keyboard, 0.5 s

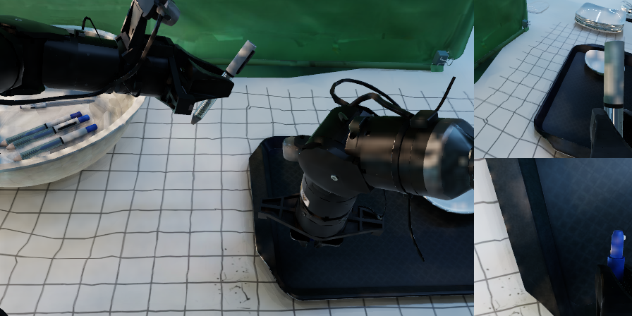R 115 459 280, 7 98 20, 98 -3 -18, 10. L -13 299 402, 87 37 33, 39 -9 -92, 13. Camera 518, 2 74 67, 100 -3 0

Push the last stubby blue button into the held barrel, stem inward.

R> r3 w3 k3 q54 l15 x10 L> x13
